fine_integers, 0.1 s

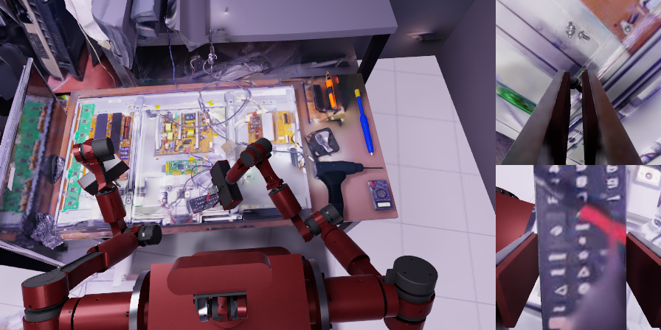R 378 71 82, -15 48 -87, 95 30 0, 49. L 464 449 70, 0 0 -100, 63 -78 0, 7. Camera -4 -47 1244, 40 -1 -92, -7 -100 -1
37827,7091,8226,-15899,-21694,-4299,4931,46413,44893,7013,29618,10448,40,676

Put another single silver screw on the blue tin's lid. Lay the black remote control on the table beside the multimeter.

37538,987,8752,-18099,-20223,-4693,784,46659,40377,9074,30662,6757,60,0
